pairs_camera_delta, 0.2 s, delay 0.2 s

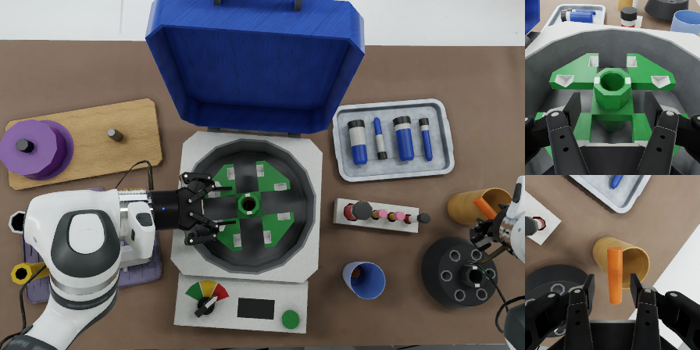R 464 83 676, 30 -4 95, 75 -61 -26, 46. L -68 64 699, 86 -2 50, 12 98 -16, 67. Camera 851, 2 -16 -99

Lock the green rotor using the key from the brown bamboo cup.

R: position x=+8 y=+1 z=+1 rotation rx=+1.5 ry=-0.4 rz=-0.9 grip=-1 | L: position x=+0 y=+0 z=-1 rotation rx=+0.1 ry=+0.0 rz=+0.0
